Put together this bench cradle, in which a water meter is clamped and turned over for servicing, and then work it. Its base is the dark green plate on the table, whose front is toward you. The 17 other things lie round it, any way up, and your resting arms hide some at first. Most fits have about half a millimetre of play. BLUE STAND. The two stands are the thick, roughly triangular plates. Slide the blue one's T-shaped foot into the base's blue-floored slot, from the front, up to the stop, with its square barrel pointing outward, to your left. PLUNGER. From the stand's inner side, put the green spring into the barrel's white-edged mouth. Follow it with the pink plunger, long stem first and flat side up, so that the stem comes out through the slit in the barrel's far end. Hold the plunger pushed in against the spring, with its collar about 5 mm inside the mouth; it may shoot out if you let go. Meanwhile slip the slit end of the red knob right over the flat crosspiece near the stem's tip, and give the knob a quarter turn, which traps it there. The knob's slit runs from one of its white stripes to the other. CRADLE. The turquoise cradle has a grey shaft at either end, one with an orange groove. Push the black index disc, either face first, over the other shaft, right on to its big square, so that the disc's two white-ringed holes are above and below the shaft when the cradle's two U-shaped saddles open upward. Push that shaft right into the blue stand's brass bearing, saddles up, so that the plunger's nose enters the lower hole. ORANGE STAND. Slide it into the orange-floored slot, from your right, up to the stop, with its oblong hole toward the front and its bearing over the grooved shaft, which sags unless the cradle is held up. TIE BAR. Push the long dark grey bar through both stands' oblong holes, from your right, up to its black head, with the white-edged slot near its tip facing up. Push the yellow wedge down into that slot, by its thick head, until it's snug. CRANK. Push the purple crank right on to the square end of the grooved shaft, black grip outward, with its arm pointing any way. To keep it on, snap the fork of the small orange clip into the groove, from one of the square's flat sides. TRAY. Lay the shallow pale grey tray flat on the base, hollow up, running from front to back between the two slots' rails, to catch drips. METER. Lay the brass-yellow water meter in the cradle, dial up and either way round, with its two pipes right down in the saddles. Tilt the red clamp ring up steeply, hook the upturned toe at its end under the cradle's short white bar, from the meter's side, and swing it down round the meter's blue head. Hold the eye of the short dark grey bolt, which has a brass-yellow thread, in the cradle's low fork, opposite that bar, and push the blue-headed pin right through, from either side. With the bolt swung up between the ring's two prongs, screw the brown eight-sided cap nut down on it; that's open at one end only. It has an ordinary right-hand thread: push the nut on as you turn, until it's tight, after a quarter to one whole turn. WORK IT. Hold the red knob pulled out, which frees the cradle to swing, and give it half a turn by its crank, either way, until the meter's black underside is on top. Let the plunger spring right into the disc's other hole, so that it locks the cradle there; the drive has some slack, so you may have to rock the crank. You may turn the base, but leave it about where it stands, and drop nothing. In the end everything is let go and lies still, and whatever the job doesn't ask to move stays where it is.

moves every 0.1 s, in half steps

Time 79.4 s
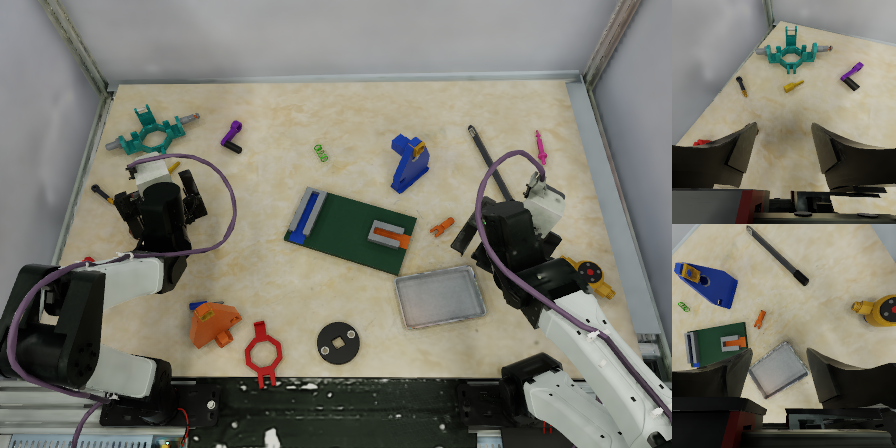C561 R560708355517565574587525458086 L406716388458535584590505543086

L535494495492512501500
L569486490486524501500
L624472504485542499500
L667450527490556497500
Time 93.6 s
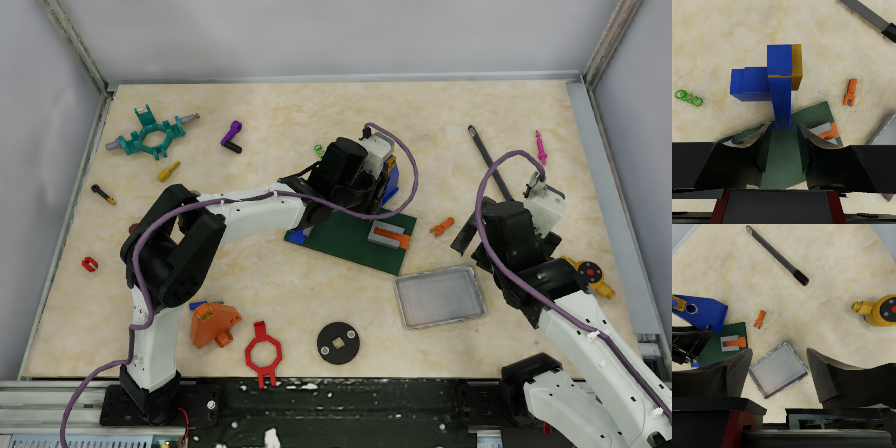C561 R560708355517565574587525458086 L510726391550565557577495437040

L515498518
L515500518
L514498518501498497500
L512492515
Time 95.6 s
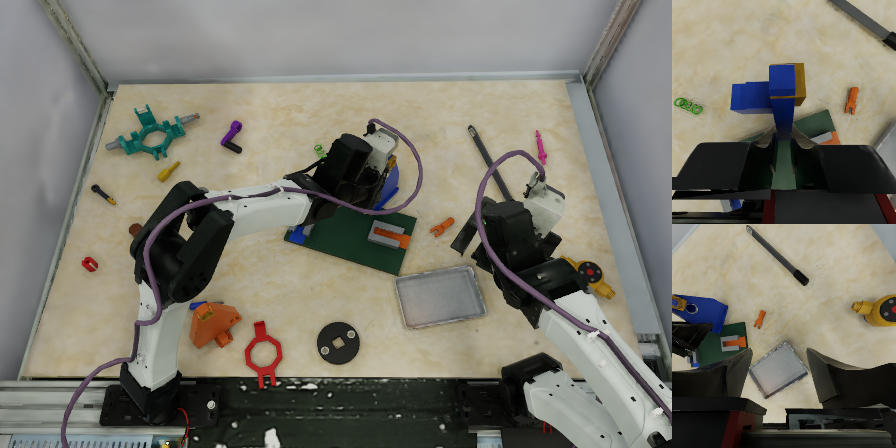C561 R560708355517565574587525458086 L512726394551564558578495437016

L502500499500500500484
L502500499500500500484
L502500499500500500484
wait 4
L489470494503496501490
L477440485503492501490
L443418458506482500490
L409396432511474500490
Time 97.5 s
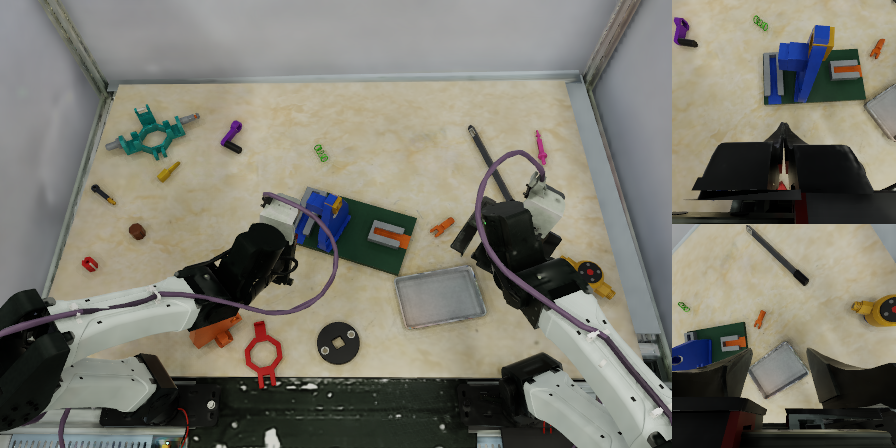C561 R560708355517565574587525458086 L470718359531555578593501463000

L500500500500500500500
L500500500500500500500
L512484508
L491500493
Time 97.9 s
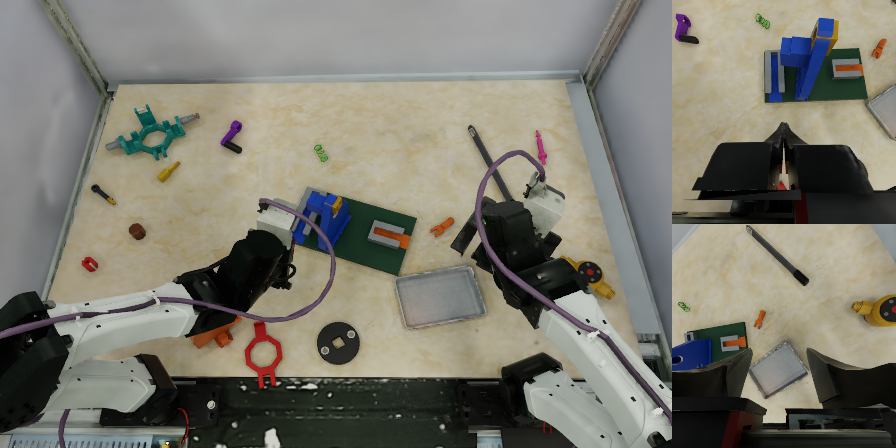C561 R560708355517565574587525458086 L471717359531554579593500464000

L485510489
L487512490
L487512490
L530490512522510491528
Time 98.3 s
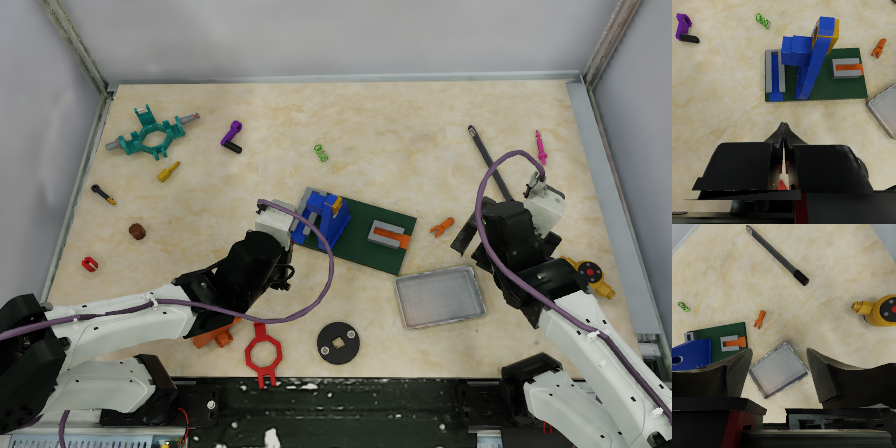C561 R560708355517565574587525458086 L470718358531554579593500464001

L576462537545522478528
L588484545542522482536
L584508540532522490514
L557502525523516493509
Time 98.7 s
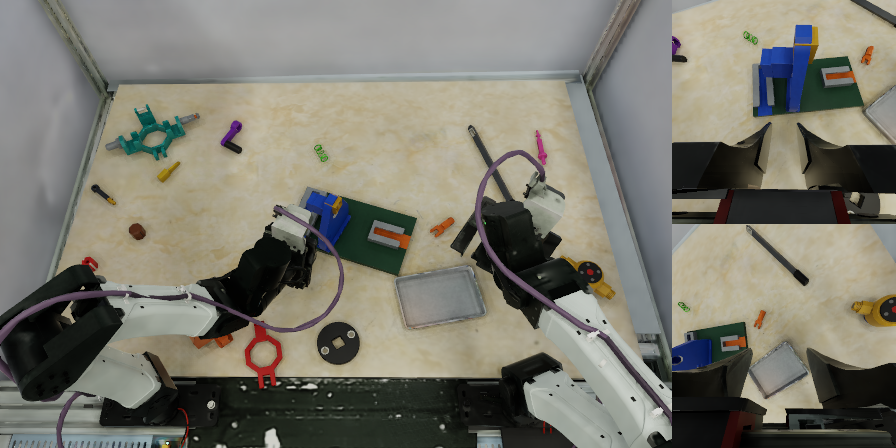C561 R560708355517565574587525458086 L478723363538544581590502457039

L535486514519510493500
L524470508516508492500
L519472504512506493500
L513484499507506497500
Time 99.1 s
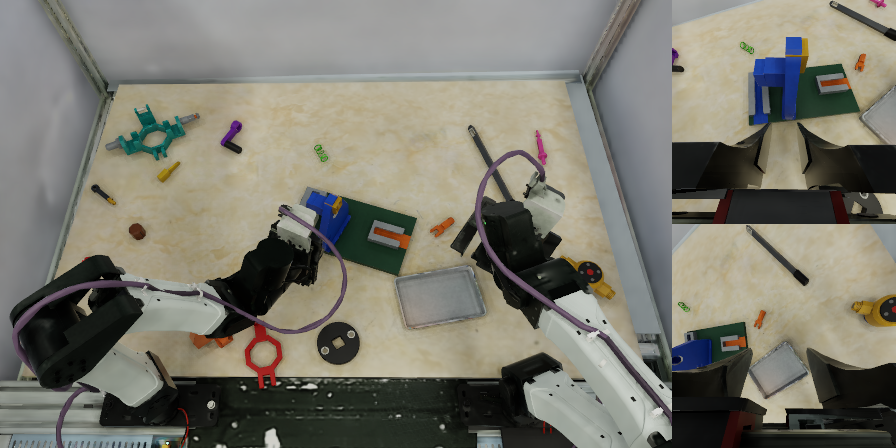C561 R560708355517565574587525458086 L481721365541539583590501456039

L510488498506506500500
L509492496504506500500
L506496498
hold
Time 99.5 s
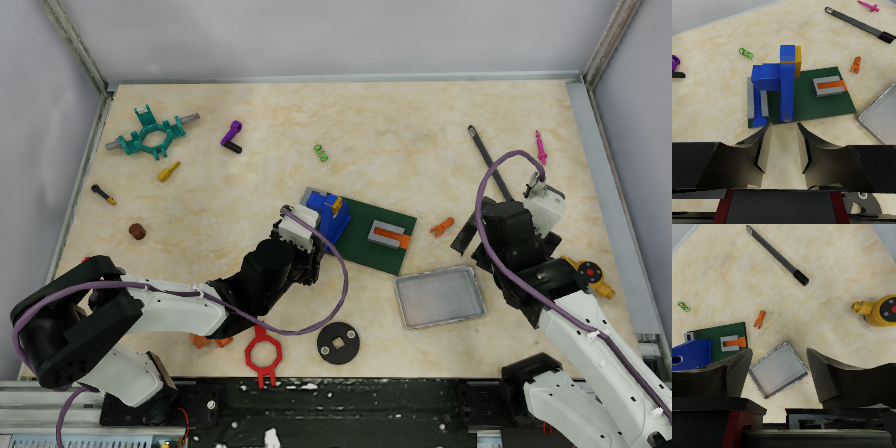C561 R560708355517565574587525458086 L482720365542537583589502454039

hold
hold
hold
L514500518500500496500
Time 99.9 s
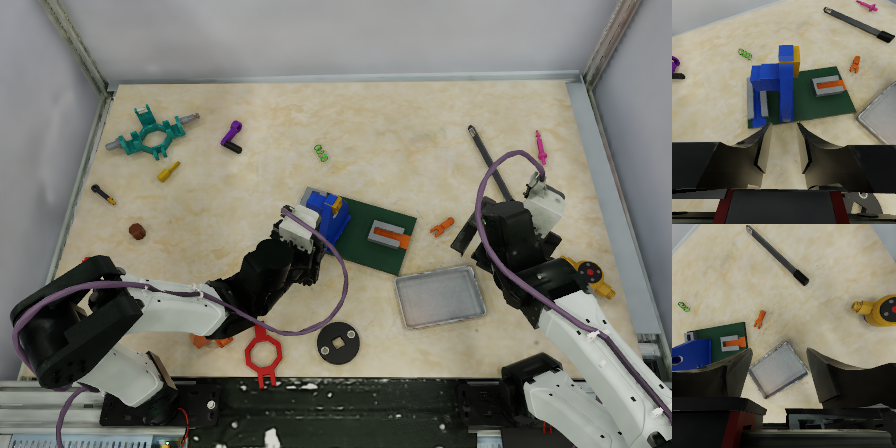C561 R560708355517565574587525458086 L482720365543537583588502453039

L524498534502502495500
L529498540502502493500
L531494548502500495500
L532484550505500492500
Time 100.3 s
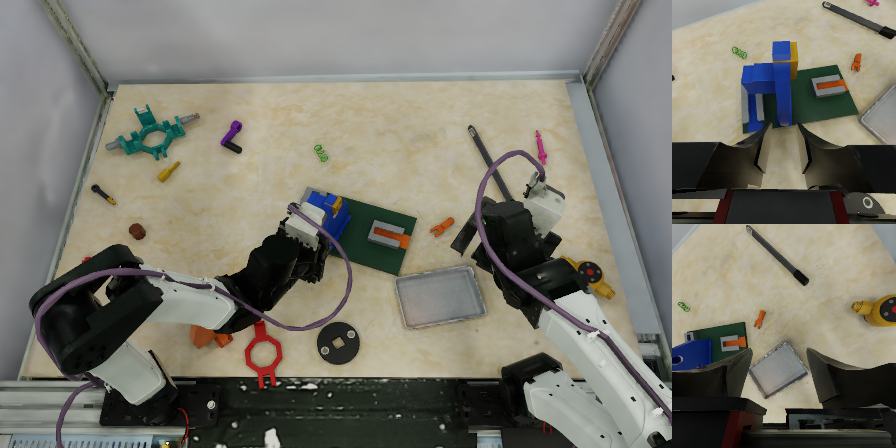C561 R560708355517565574587525458086 L485722367544538581588502452039

L531482546505498492500
L524488540504498494500
L517488534502498495500
L515490533
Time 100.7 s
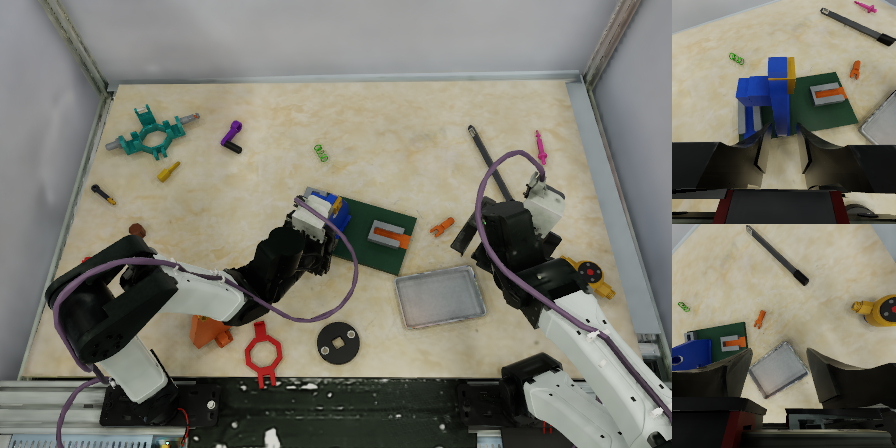C561 R560708355517565574587525458086 L488723371545537581587501451039

L513492534
L513494534
L513496534501496497500
L512492532
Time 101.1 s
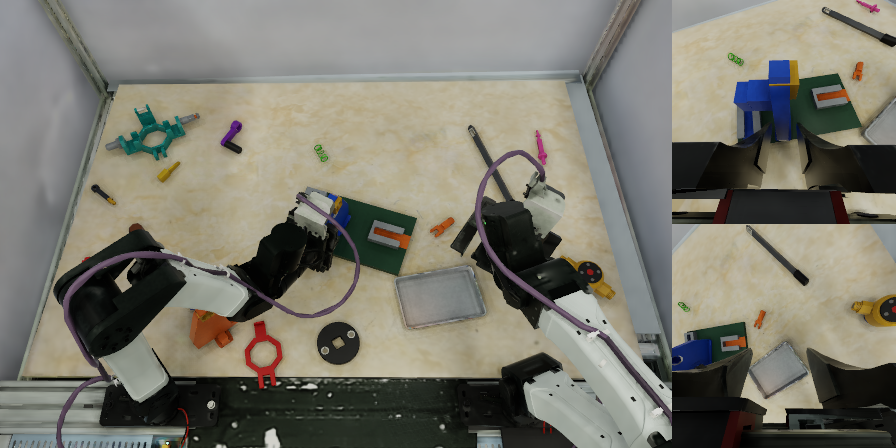C561 R560708355517565574587525458086 L489724373545537581587501451039

L511488528503496497500
L507490523
L503490520
L503490520
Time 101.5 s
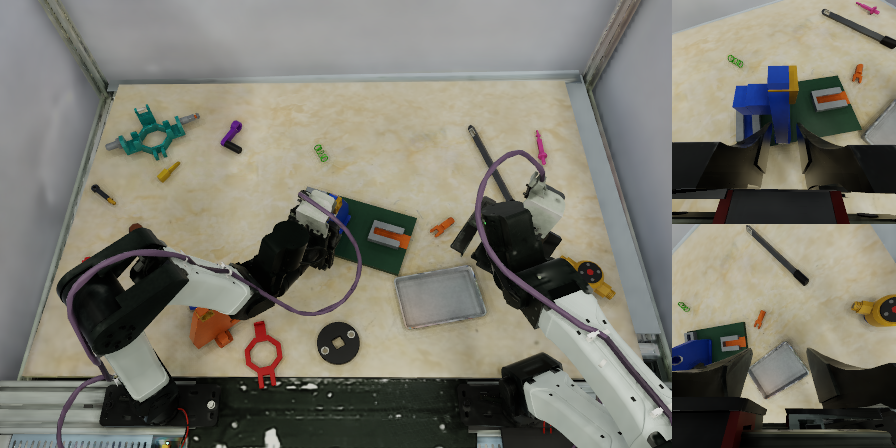C561 R560708355517565574587525458086 L489723373545537582588501452039

L503490520
L505492518
L504494511
L502498506
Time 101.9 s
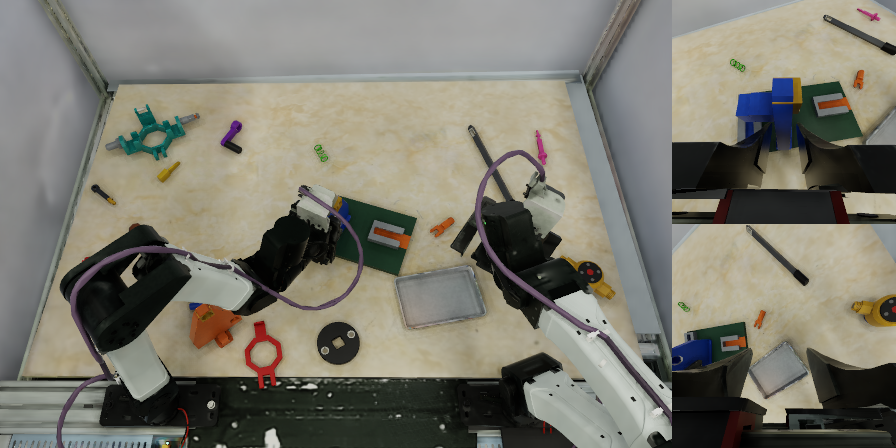C561 R560708355517565574587525458086 L490722376544535582588500453039

hold
hold
L500500500500500500460
L500500500500500500460
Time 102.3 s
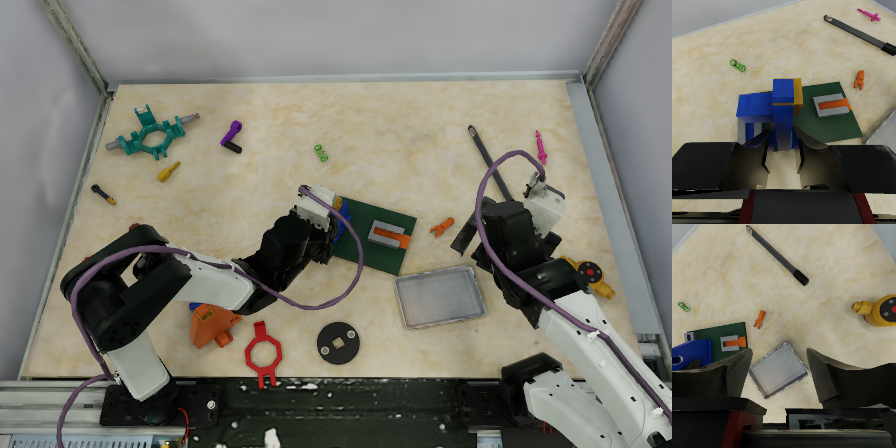C561 R560708355517565574587525458086 L490722376544535583588500453021

L500500500500500500473
L500500500500500500484
L500500500500500500484
L500500500500500500484
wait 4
L499492496499500503490
L495484493496500506490
L499466496499500503490
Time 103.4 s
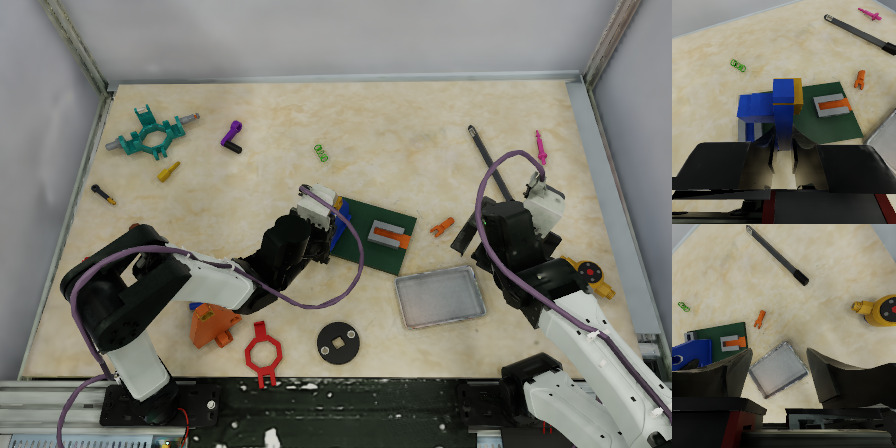C561 R560708355517565574587525458086 L490722376544536582588501453016

L501448497500500500490
L501450497
L504452500504500494490
L507460502506500493490
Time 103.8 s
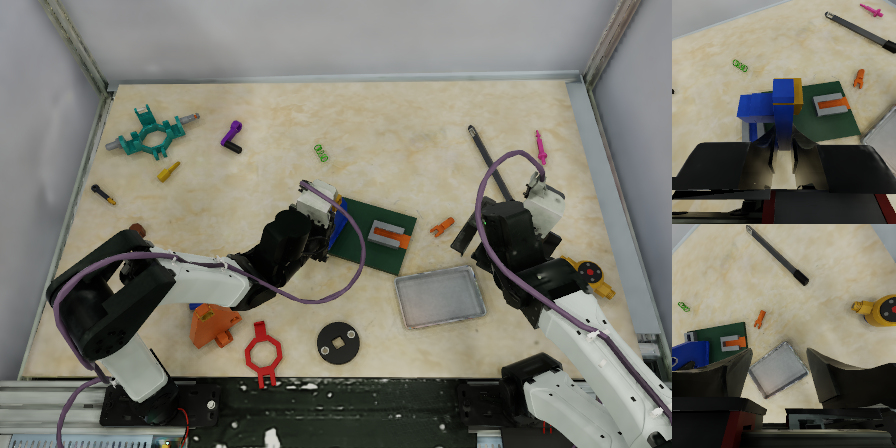C561 R560708355517565574587525458086 L489720375543539582588502453016

L507466502506502493490
L507466502505502492490
L508464503505500492490
L507466502506500493490
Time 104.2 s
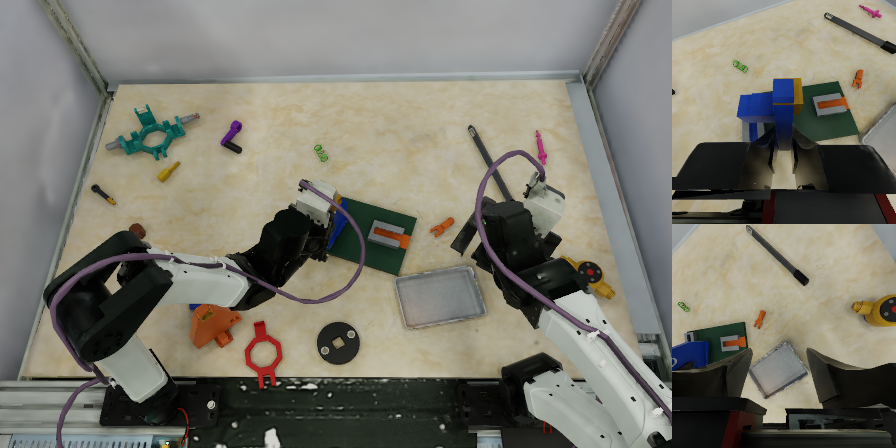C561 R560708355517565574587525458086 L489719375543538582588501453016

L505472502506500493490
L503484503
L501496502
hold
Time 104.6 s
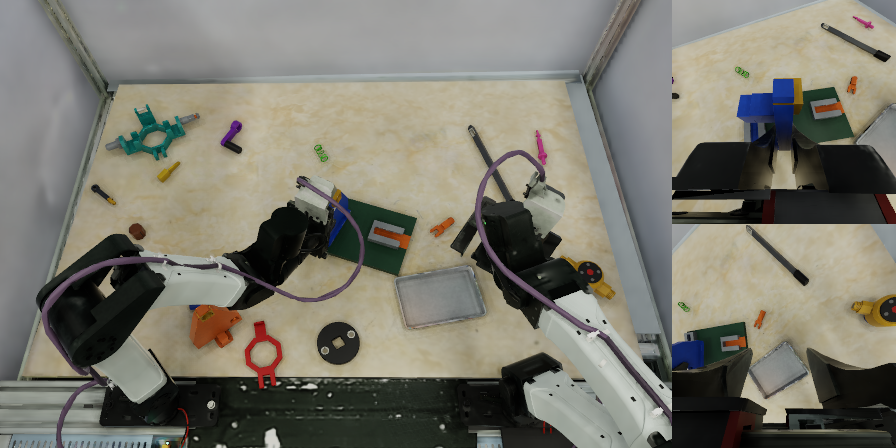C561 R560708355517565574587525458086 L489716376544536582588500453016

hold
L477492485498492501490
L452486469496486501490
L435482459496480501490
L417502442494480502490
L412530433493480505490
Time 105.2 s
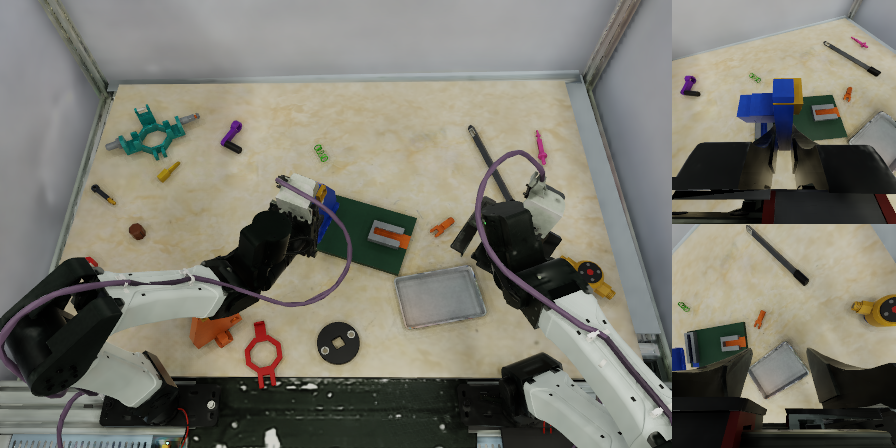C561 R560708355517565574587525458086 L483707372540530587591498458016

L407558427490480508490
L422560438489482511490
L435556448492486507490
L444552460495488504490
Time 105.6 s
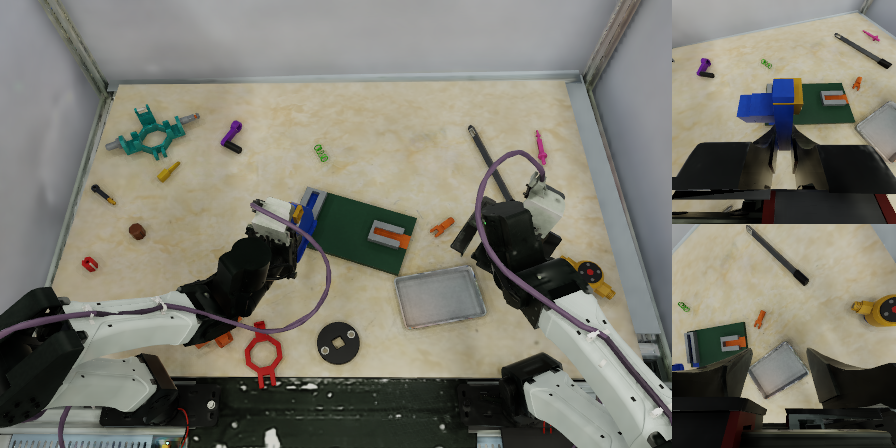C561 R560708355517565574587525458086 L473710364535531589593498464016

L446556461495490504490
L455550466496492501490
L472540483496494501490
L483534496
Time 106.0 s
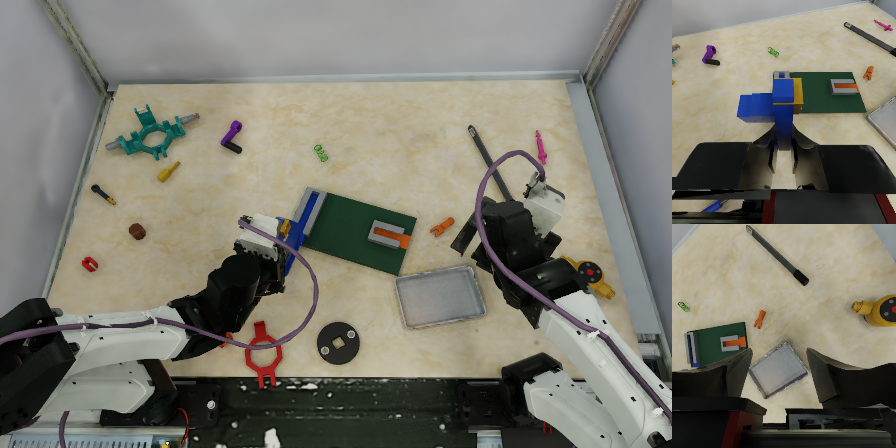C561 R560708355517565574587525458086 L468714360532532589594499466016

L490536502495496504490
L488544502494496507490
L487548501492498507490
L486544503492498507490
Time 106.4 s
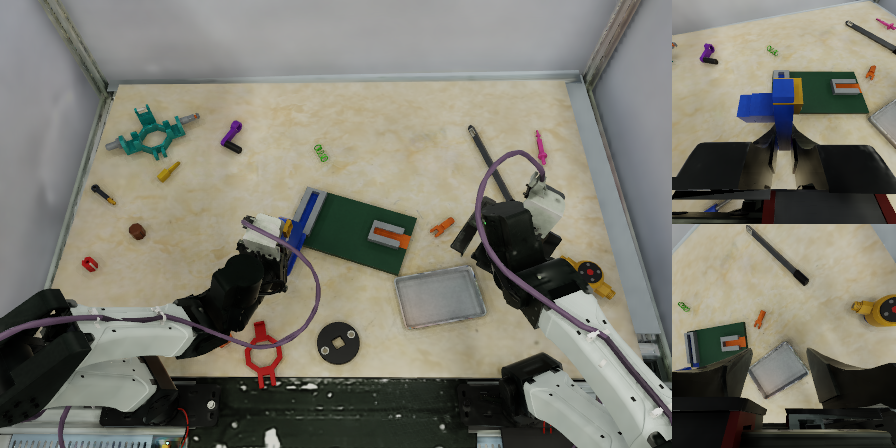C561 R560708355517565574587525458086 L468717361532532589594499467016

L486540503492498507490
L489536498494500507490
L490530497494500507490
L492526495495500504490
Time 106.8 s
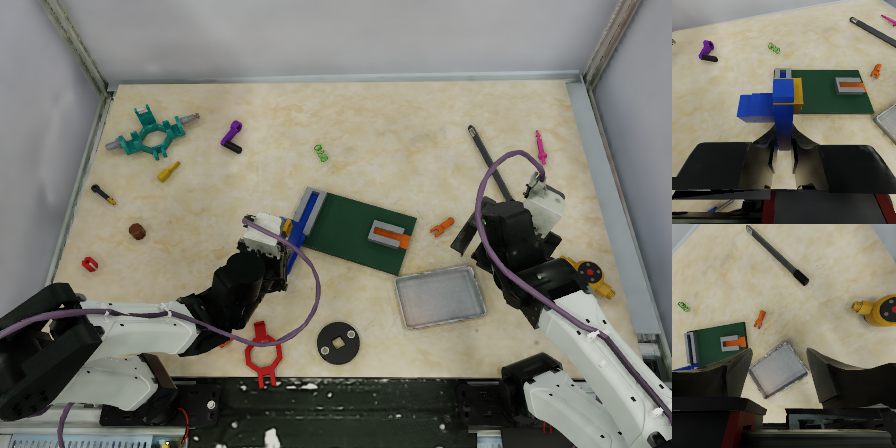C561 R560708355517565574587525458086 L468718362531533589595499467016

L492526495496500506490
L489526494496500506490
L489528494494500507490
L489526494494500507490
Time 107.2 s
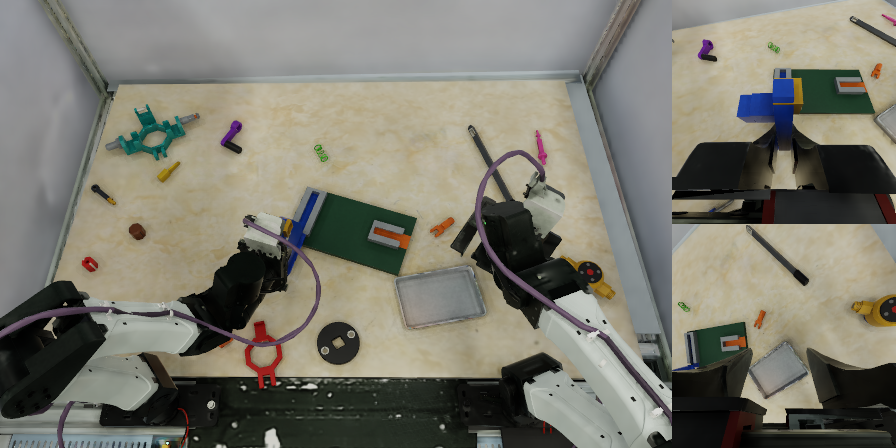C561 R560708355517565574587525458086 L468719362531534589595499467016

L489522494496500506490
L491518493
L494510496
hold
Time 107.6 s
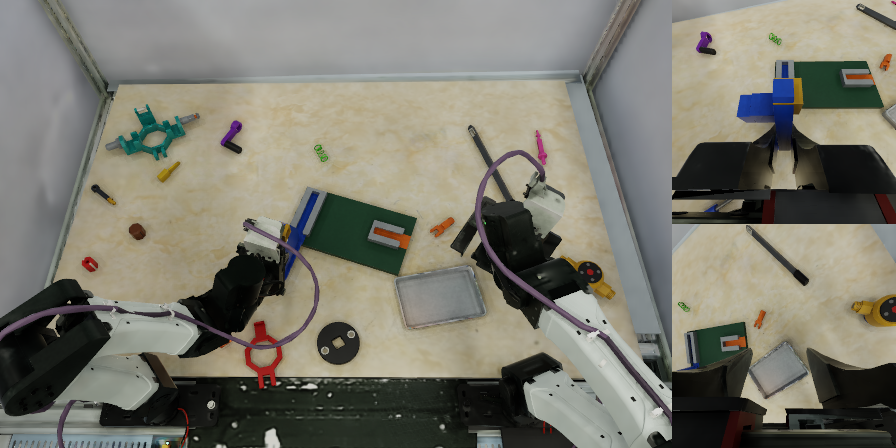C561 R560708355517565574587525458086 L467722361530536588595501467016

L503496501
L503496501
L503496501
L503496501
L503496501
L503496501
L503496501
L501496502
L501496502
L501496502
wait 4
L503496507
L504496511
L506498515
L506500517
L508498514
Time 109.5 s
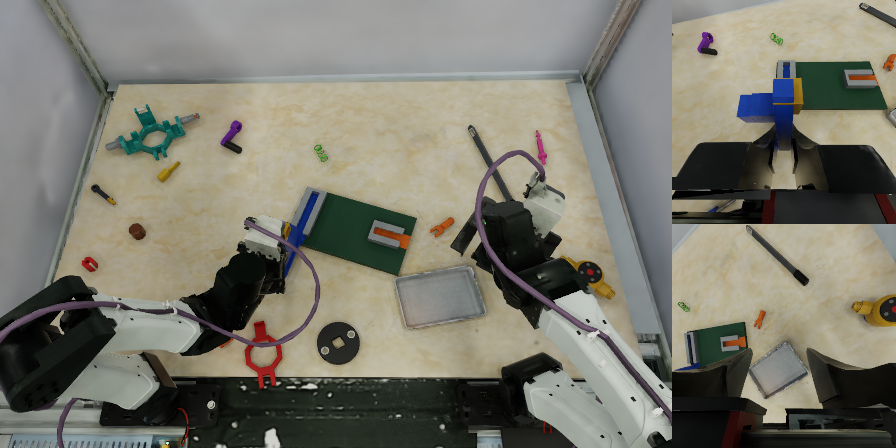C561 R560708355517565574587525458086 L466722363529536589595502468016

L508498510
L508496505
L508496503
L508496503
L508498503
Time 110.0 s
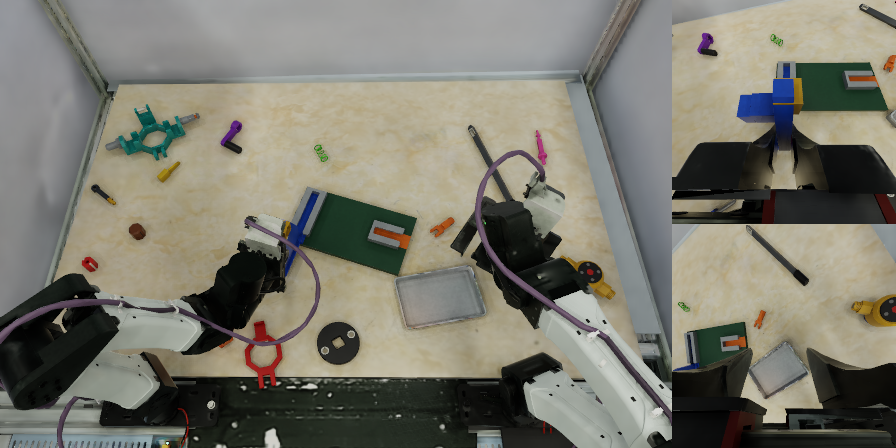C561 R560708355517565574587525458086 L467722363529536589595502468016

L506498504
L503498503
hold
hold
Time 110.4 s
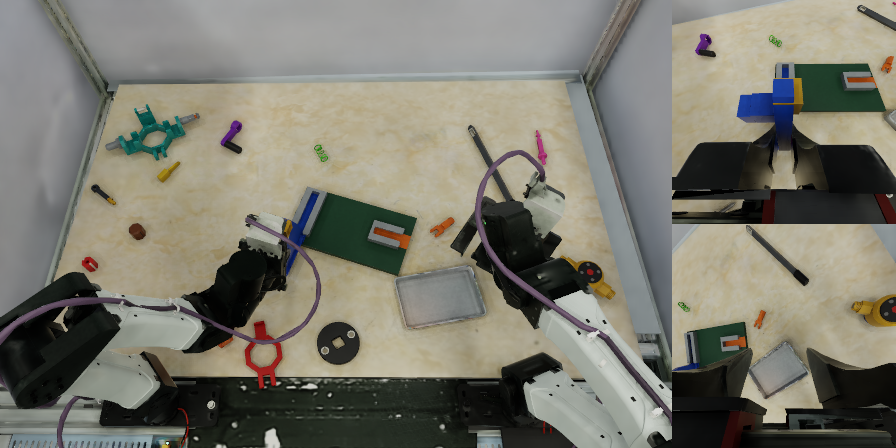C561 R560708355517565574587525458086 L467722363530536588595501467016

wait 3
L501500504
L505500507
L505500509
L506500510
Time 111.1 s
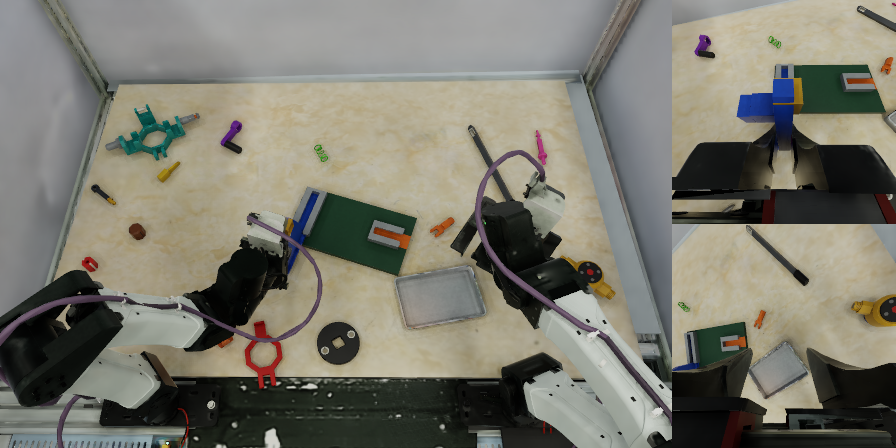C561 R560708355517565574587525458086 L468722364530536588595501467016

L505500513
L506500517
L506500517
L509498518
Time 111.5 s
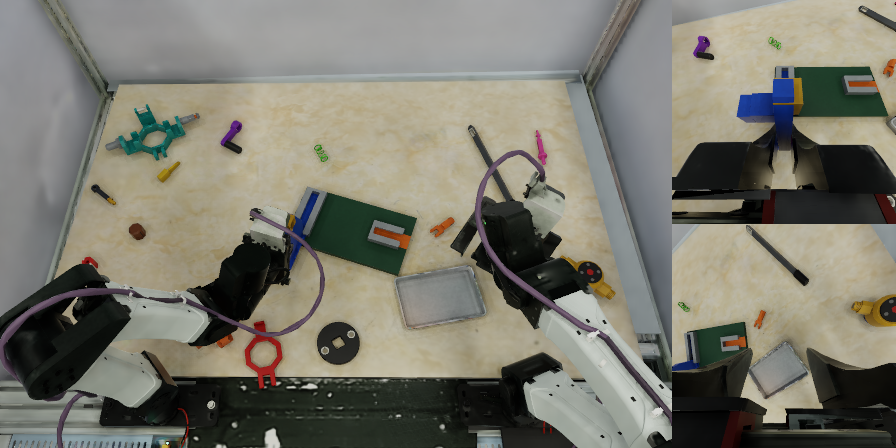C561 R560708355517565574587525458086 L469722366530536588595501468016

L507498519
L506498517
L506498517
L505498518
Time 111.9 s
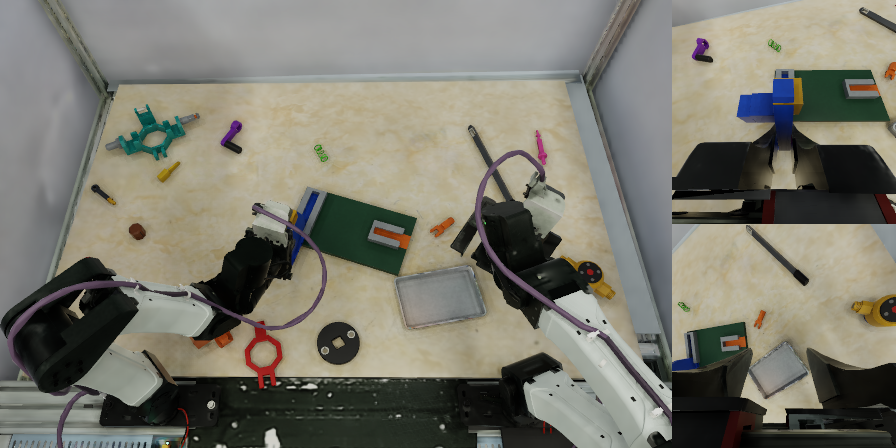C561 R560708355517565574587525458086 L469722369530537588595501467016

L505498518
L505498513
L503498507
hold
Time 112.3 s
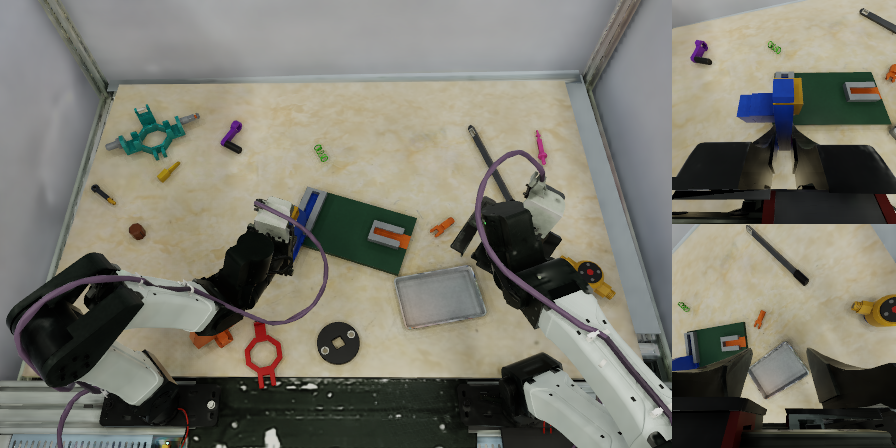C561 R560708355517565574587525458086 L470722371530537588594501467016

hold
hold
hold
hold
hold
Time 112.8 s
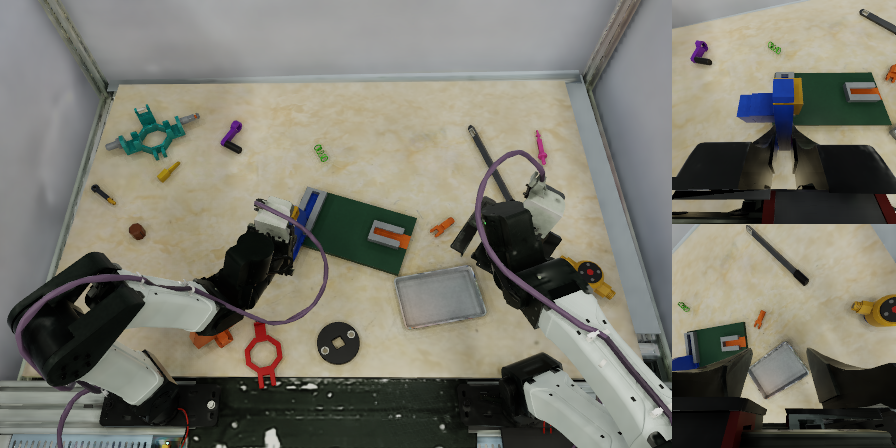C561 R560708355517565574587525458086 L470722371530536588594501467016

L500498500500500500514
L498500501500500500512
L500498500500500500511
L494510496
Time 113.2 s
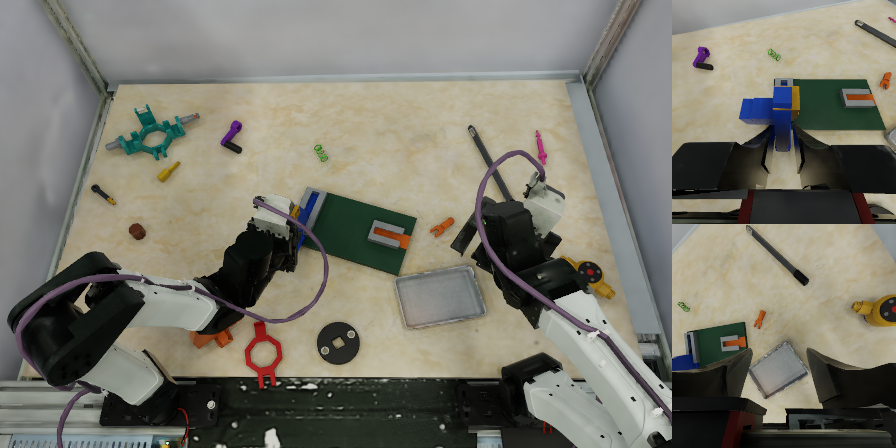C561 R560708355517565574587525458086 L471720372531533589595500467027

L493516492495500504500
L493516492495500504500
L493516492495500504500
L493516492495500504500
L493516492495500504500
L473522459487498511500
L452528426481496518500
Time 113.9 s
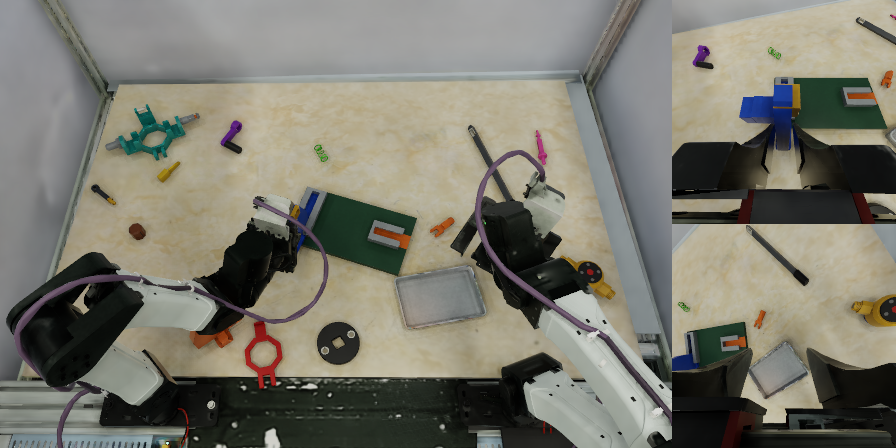C561 R560708355517565574587525458086 L470721371530535589595501468027

L444504410478496521500
L446476411476496522500
L455442423475496518500
L457424429471494520500
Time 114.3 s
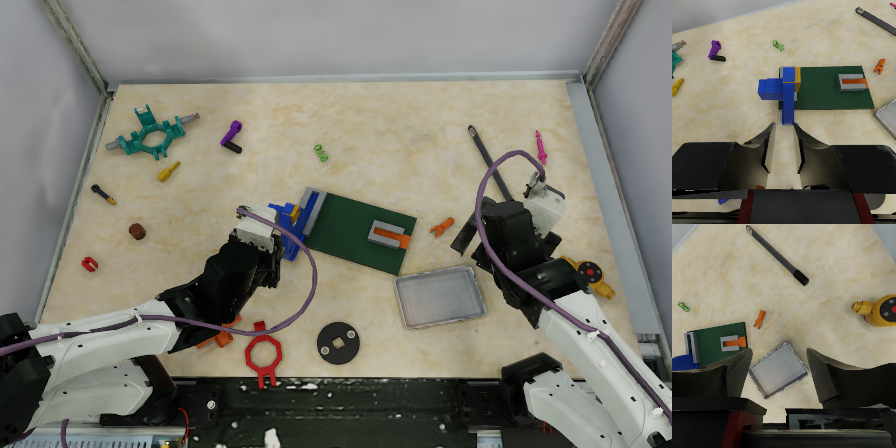C561 R560708355517565574587525458086 L464710360529540587594503467027

L480402437475496508484
L495398442478498498484
L501492459477500500482
L505578474475502503492
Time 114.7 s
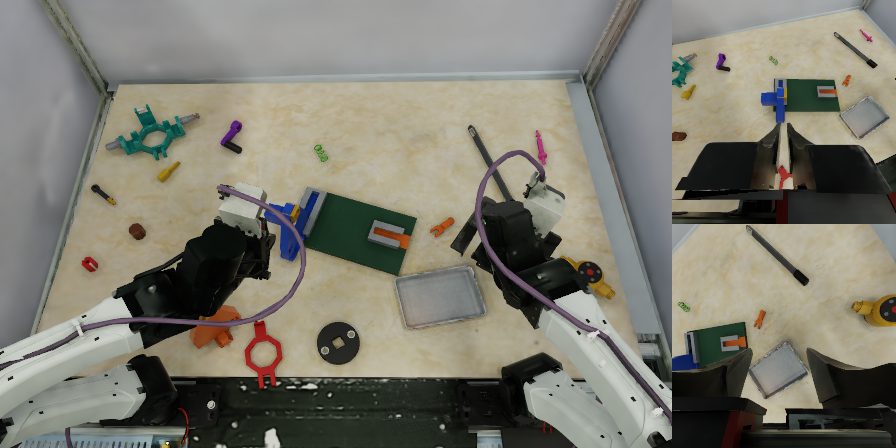C561 R560708355517565574587525458086 L466692354532542585594496466005

L506642493478502509490
L513660506483504506500
L515648522485502506500
L516628535489502504500
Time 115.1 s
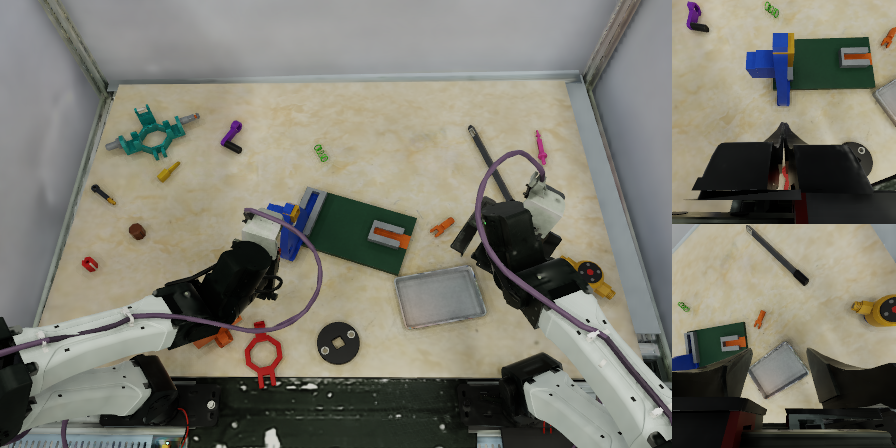C561 R560708355517565574587525458086 L464720354526557578594502466000

L521572543
L524530546502502495500
L527496543505502492500
L529486542505502492500
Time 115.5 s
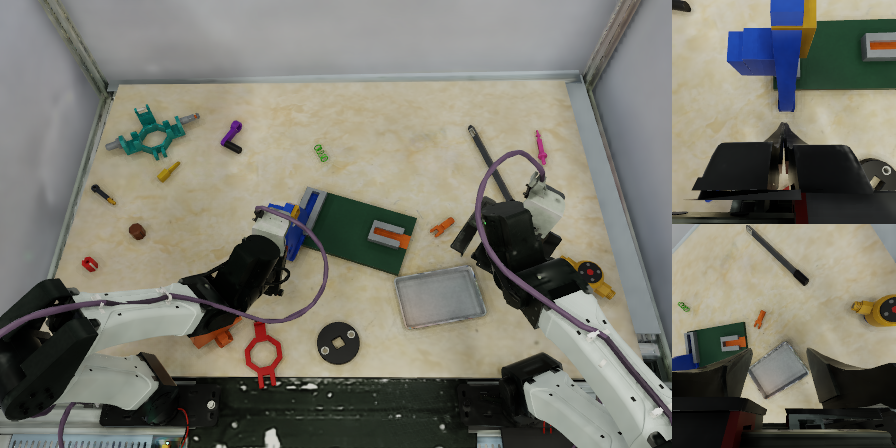C561 R560708355517565574587525458086 L465729359524560576594503467000

L530482544506502493500
L530484544506504493500
L527486543505504496500
L525488542503504497500
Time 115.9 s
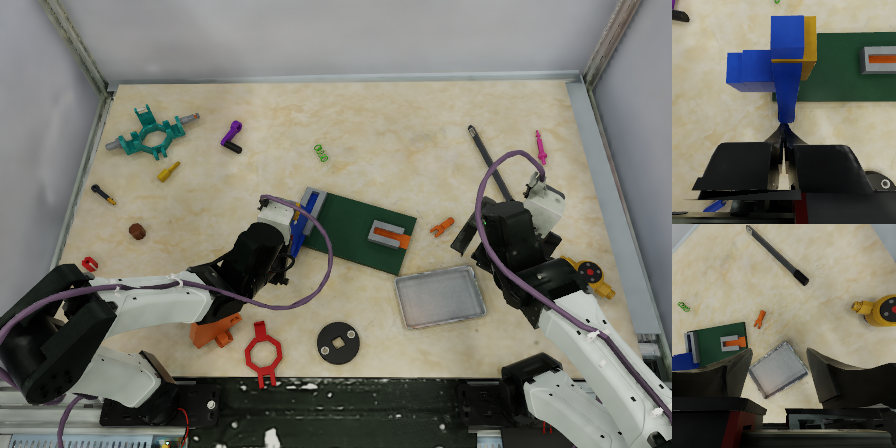C561 R560708355517565574587525458086 L467729364525560576594502467000

L526484546505502496500
L528484545505502496500
L528486545505502496500
L526486546505502496500
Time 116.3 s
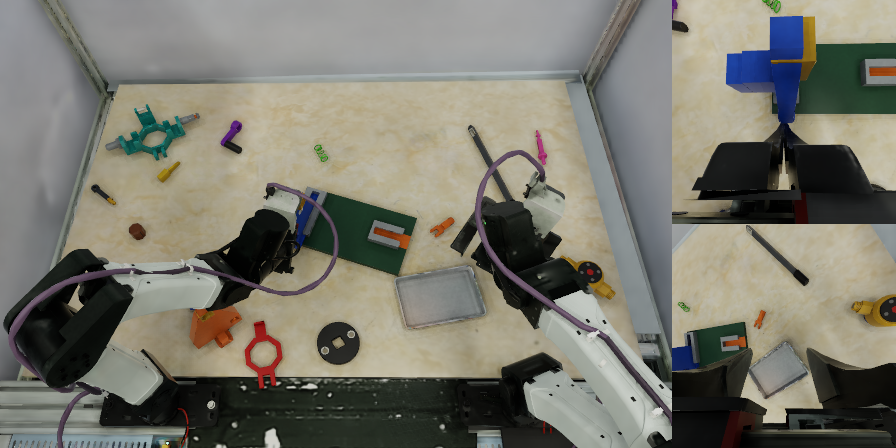C561 R560708355517565574587525458086 L469728370525561576594502467000

L526486546505502496500
L526486546505502496500
L526484544506502493500
L525482542506500493500
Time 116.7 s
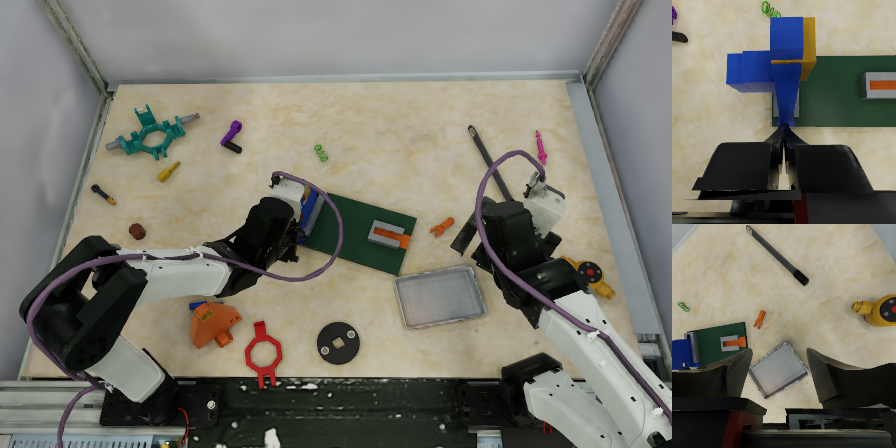C561 R560708355517565574587525458086 L471728375525560576595502468000

L520480535508500493500
L520476529510500492500
L518476523510500492500
L518476523510500494500
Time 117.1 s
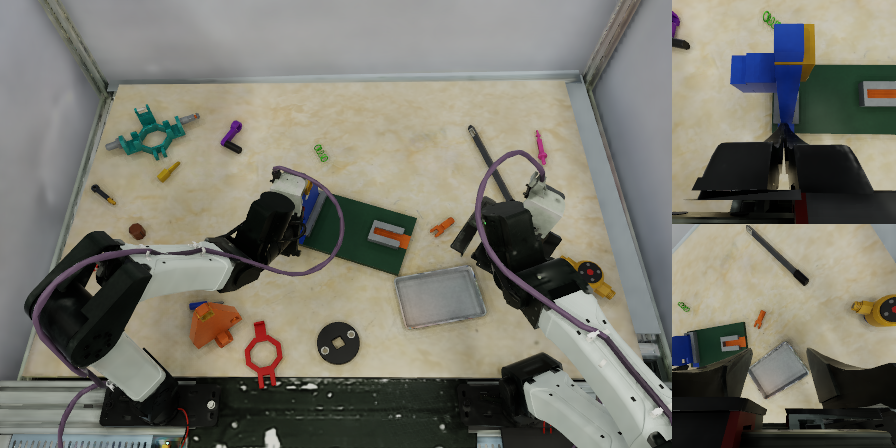C561 R560708355517565574587525458086 L472727377525559577595501468000

L517478521509500495500
L514480520509500495500
L514482518507500495500
L512484515507500495500
